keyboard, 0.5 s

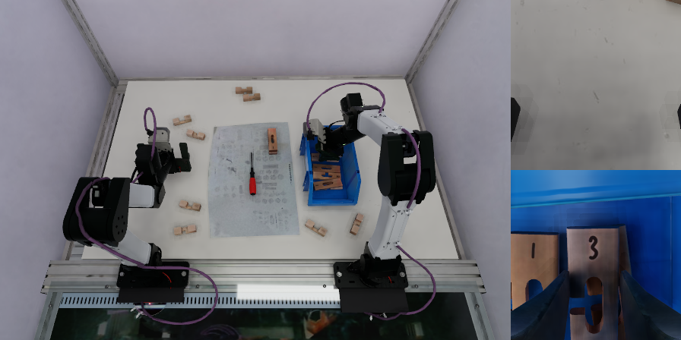R 202 911 553, -61 79 7, 5 -4 100, 28. L -281 901 554, 7 38 92, 100 -4 -6, 87. Camera 948, -1 88 48, 100 2 0

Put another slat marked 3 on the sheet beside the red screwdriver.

R> a14 r132 w2 i2 e11 x28
